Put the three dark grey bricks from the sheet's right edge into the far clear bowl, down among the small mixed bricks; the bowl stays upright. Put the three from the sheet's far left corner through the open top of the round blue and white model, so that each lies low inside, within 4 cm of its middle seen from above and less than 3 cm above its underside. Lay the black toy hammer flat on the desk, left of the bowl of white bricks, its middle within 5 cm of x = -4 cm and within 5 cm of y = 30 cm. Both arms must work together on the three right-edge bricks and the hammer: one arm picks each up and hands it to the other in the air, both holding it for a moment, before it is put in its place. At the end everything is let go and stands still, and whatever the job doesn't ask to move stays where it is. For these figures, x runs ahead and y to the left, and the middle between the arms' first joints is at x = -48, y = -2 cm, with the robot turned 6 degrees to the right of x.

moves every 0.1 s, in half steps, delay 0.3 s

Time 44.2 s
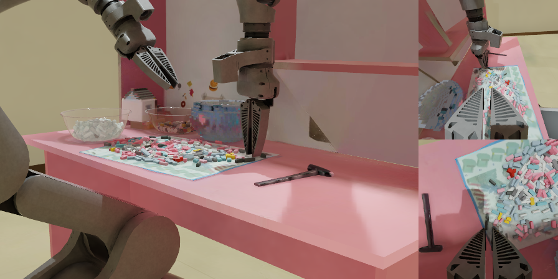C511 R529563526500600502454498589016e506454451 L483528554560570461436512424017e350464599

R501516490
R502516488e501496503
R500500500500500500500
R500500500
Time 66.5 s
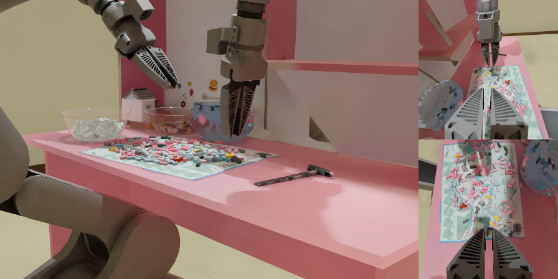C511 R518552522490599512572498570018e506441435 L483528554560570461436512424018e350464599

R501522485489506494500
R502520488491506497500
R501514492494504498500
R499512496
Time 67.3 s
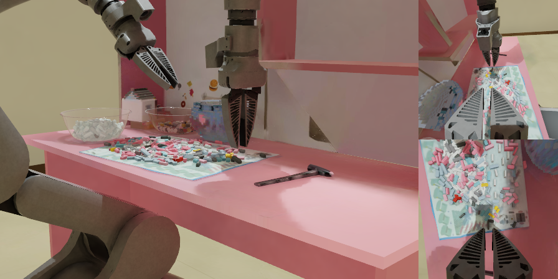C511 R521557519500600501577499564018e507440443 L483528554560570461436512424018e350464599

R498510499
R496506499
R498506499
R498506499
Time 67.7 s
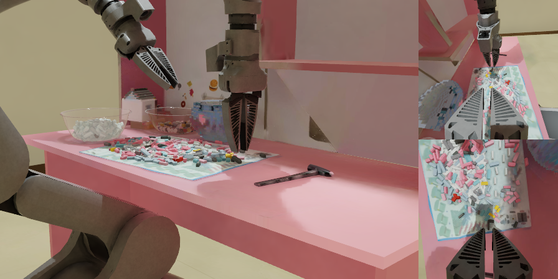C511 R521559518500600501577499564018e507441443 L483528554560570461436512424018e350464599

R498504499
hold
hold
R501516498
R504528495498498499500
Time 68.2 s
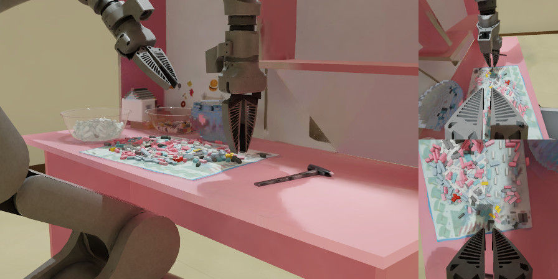C511 R520559518500600501577500564018e507442444 L483528554560570461436512424018e350464599

R504526495
R503520497
R503516499
R503512499499500497496
R504508501
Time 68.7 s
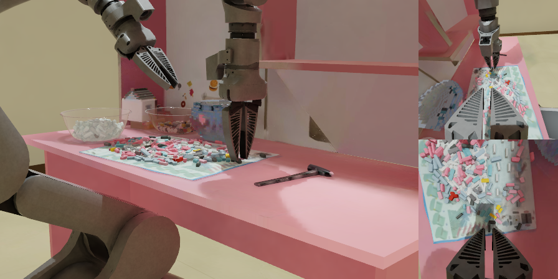C511 R521563518499600501577500564018e507443444 L483528554560570461436512424018e350464599

R503504499501500498490
R503500499500500500493
R504500501500500500495
hold
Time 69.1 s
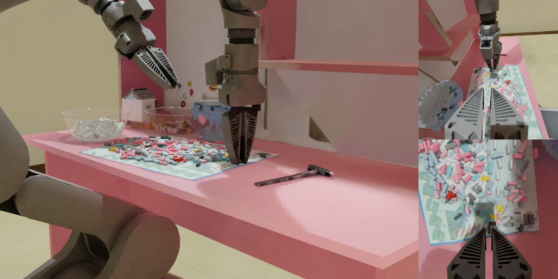C511 R521565518500600500577500564013e507444445 L483528554560570461436512424018e350464599

hold
hold
hold
hold
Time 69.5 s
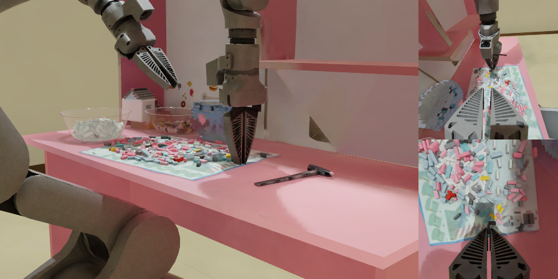C511 R521566518500600500577500564005e507444445 L483528554560570461436512424018e350464599

R500494500
R500488500
R500482500
R504478501
R506482502
R506490502
R504494499
R504496499
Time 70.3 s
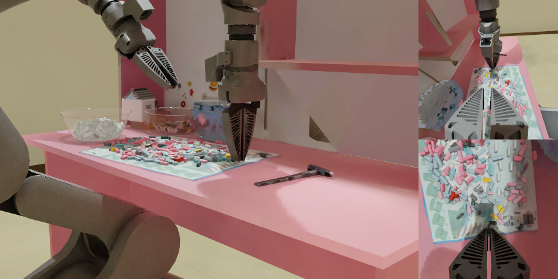C511 R520563518500600500576500565005e507444444 L483528554560570461436512424018e350464599

R504496499
R506496500
R504496501
hold
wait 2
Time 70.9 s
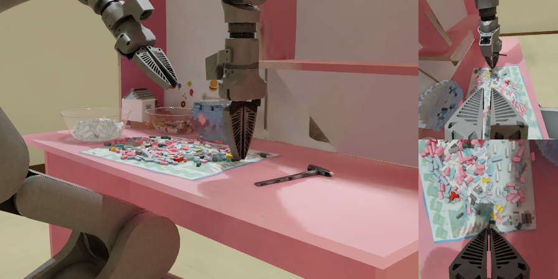C511 R521563518500600500576500565005e507443444 L483528554560570461436512424018e350464599

hold
R500494500
R500488500
R498474499
R497464497
R496456501
R494454504502500501500
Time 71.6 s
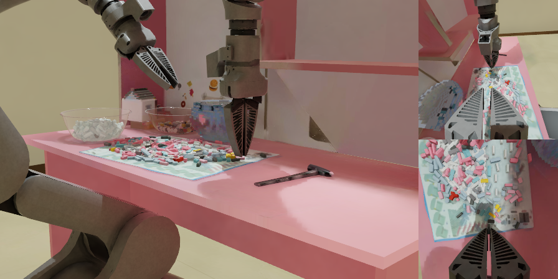C511 R521561518500600500576500564005e507442444 L483528554560570461436512424018e350464599

R481458519510496508500
R471462530517494512500
R459464545521494518500
R453466551525492519500
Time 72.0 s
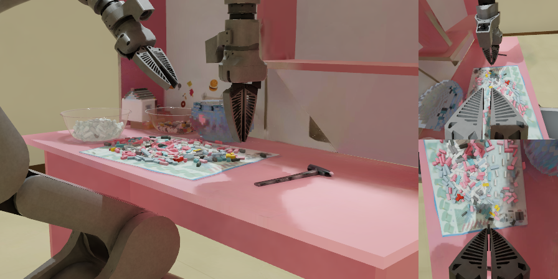C511 R520553518500600501576500565005e507438442 L483528554560570461436512424018e350464599

R452470553527492520500e494530462
R448472552526492522500e495534465
R447486543524492521500
R446488545524492521500
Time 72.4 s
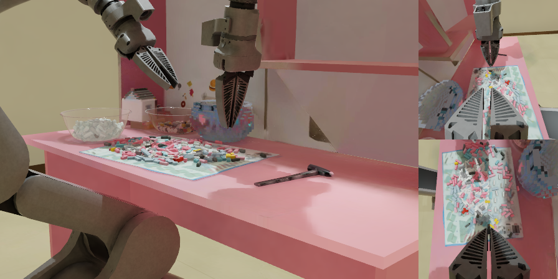C511 R513546527488598516573498568005e506439436 L483528554560570461436512424018e350464599

R446488551526492522500
R448492554526492522500
R450494548525492519500
R457492540522492516500
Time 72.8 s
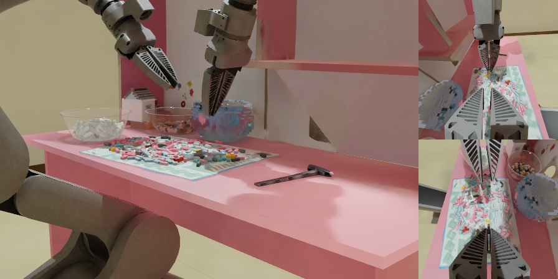C511 R503542537474591531570496572005e505444430 L483528554560570461436512424018e350464599

R466492531516494514500
R466484531518494515500e495534496
R459476533521494518500e494538494
R465488515514494515500
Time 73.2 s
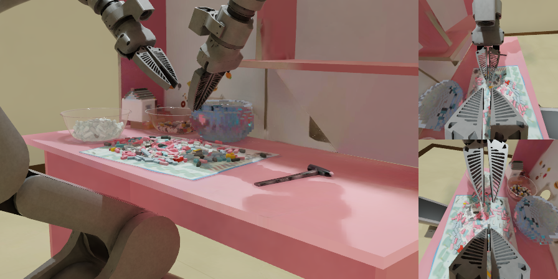C511 R495540545461581543567492574005e505450429 L483528554560570461436512424018e350464599

R477492507509496510500
R487490506507498504500
R494494504
R496496505
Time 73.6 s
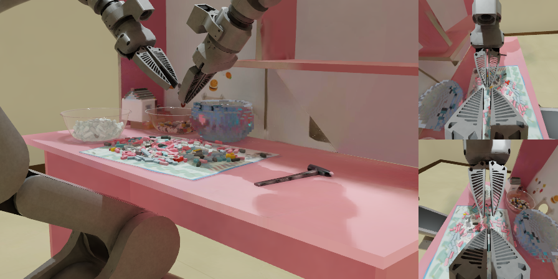C511 R489536550453572550565490576005e504454428 L483528554560570461436512424018e350464599

R496496505
R497496503
R497496503
R497498503
hold
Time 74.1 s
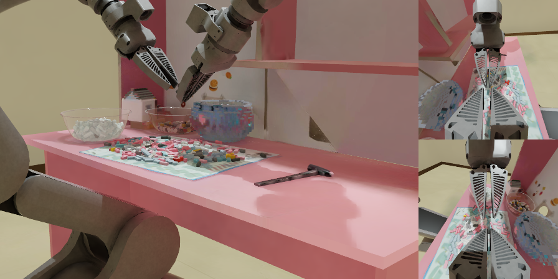C511 R488535551452571551564489576005e504455428 L483528554560570461436512424018e350464599

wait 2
L508506494499502502500
L514508490
L516506491
L511506493
L507506498
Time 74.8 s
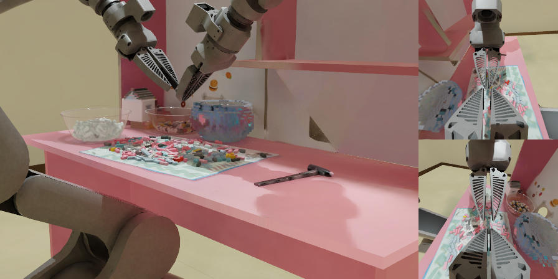C511 R488535551451571552564489576005e504455428 L483528553559570460436511424018e351464599

L506506500
L506508500
L507508498
L504506499
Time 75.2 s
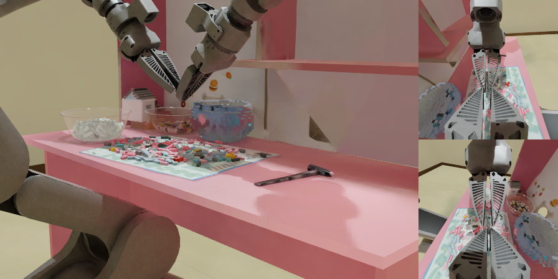C511 R488535551451570552564489576005e504455428 L485529552559570460435511424018e353466599

L504506499500500500495
L504506501500500500495
L503504499501500498493
hold
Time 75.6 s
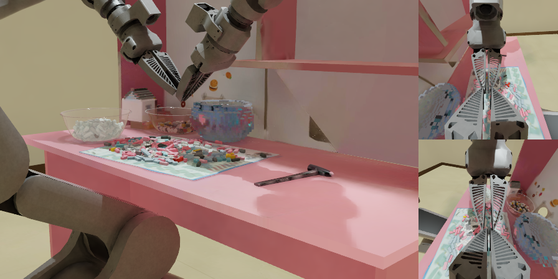C511 R488535551451570552564489576005e504455428 L486530551559570460436511424017e354466599

L500502500
hold
hold
hold
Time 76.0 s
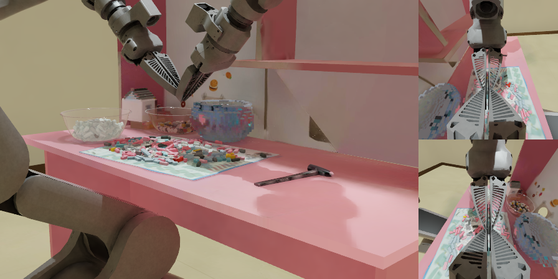C511 R488535551451570552564489576005e504455428 L487531551559570460436511424006e355467599

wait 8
L500498500500500500495
L500498500500500500495
hold
hold
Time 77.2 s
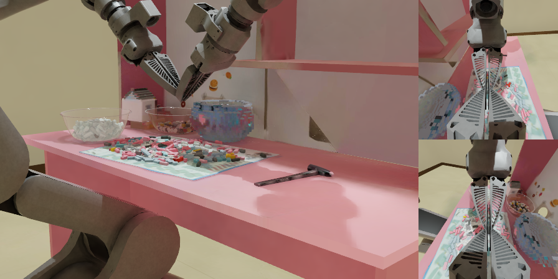C511 R488535551451570552564489576005e504455428 L487531551559570460436511424005e354467599

hold
L500498500500500500507
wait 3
R501502498500500500515
R501502498500500500515
R501502498500500500510
hold
hold
